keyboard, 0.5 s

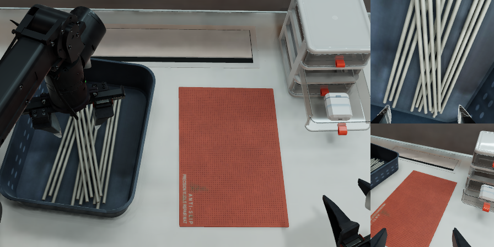R 260 643 248, -41 33 85, 90 2 43, 56. L -152 752 409, -1 100 -3, 97 2 23, 59. Camera 861, 4 87 49, 100 -5 0

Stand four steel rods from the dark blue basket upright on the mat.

L> a3 f45 w26 q1 x19
